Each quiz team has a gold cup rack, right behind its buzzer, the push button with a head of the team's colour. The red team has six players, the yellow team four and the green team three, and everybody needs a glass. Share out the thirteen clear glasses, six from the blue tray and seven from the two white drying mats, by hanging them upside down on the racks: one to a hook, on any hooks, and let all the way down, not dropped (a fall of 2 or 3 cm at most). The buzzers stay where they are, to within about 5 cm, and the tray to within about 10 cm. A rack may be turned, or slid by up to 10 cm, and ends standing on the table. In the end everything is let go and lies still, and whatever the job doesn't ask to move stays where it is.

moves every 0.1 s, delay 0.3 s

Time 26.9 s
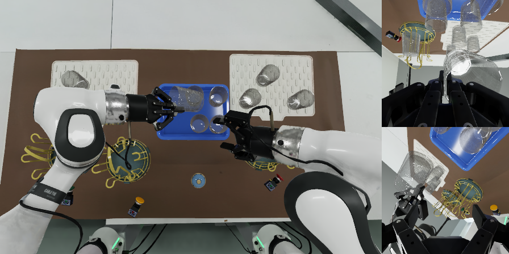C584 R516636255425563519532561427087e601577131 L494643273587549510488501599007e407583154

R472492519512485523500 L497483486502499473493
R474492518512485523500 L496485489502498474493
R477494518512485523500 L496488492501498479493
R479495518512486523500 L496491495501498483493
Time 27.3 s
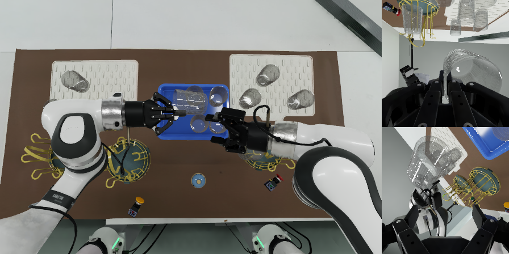C584 R509633257411542516525576440087e601577137 L495640270597524510489503599007e406583154

R481496519511487522500 L497492497501498489493
R483498521511488521500 L497492499501497492493
R487501524509490517500 L497492499501497494493
R490504527507492514500 L496492498501497494493
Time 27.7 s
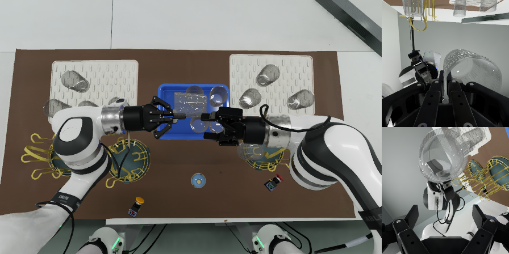C584 R504630258403522507516586451087e599577145 L495638268599508509490504599007e405583155

R493507532504495509500 L496492498501498495493
R495509536502497506500 L496495497500498496493
R496509536501498505500 L497496497
R496509534501499504500 L498497496
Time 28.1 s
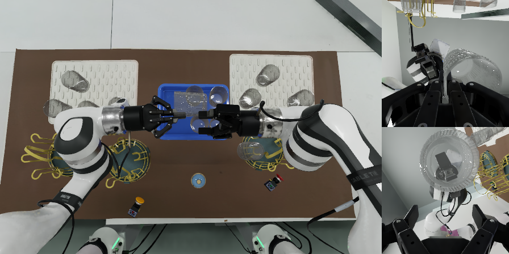C584 R501631261400505497505592461087e597580157 L495637268599503510489504599007e405583156

R497509530500499504500 L500497496
R497507525500499504500 L500497496
R497506522500499504500 L501497497
R497506521500499503500
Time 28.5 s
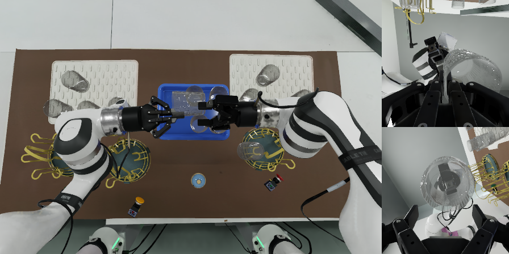C584 R501633267400503497504592462087e595583164 L494637268599500512488505599007e405583156

R498506521500499503500
R498506521500499503500 L500502502
R498507520500499503500 L500502502
R498507519500498503500 L500502503
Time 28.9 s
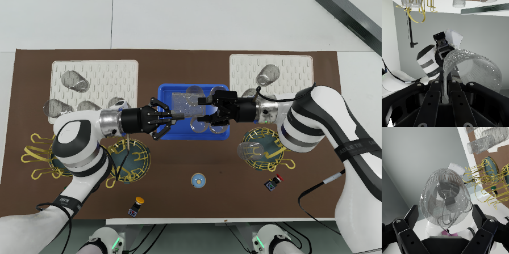C584 R501634270400503497504592462087e594584167 L495635267599500512488504599007e405583154

R498507516500498503500 L501502502
R498506514500498503500 L501501502
R498505513500498503500 L501501502
R498504511500498503500 L501501502
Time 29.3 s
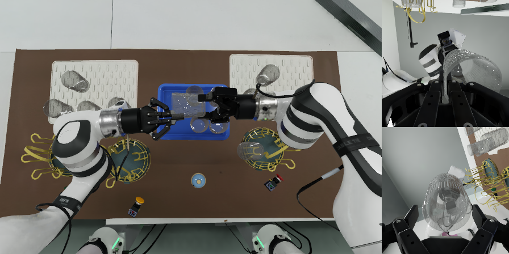C584 R501635273400503497504592462087e594585169 L494636267599500512488504599007e405583154

R498504511500499503500 L501501502
R498505510 L501501502
R498505508 L501501502
R498502505
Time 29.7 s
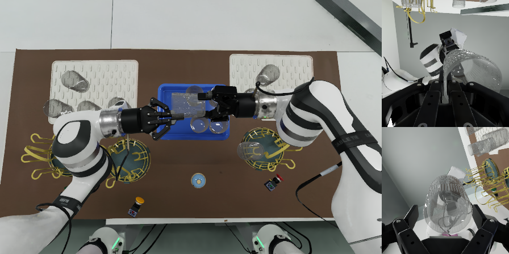C584 R501635274400502496503592462087e594586171 L494636267599500512488504599007e405583154

R498500502
R499497499
R500497498
R500497497
